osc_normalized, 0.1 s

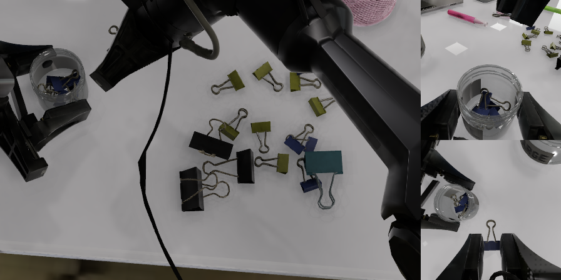R 375 52 95, 12 39 -91, 82 -56 -13, 15. L 353 126 28, 50 -76 -41, -83 -56 2, 50. Camera 10 1 853, 34 -3 -94, 5 -100 5

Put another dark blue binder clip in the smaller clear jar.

[-0.042, 0.083, -0.019, 0.010, 0.004, -0.033, 0.79, 0.000, 0.000, 0.000, 0.000, 0.000, 0.000, 0.02]
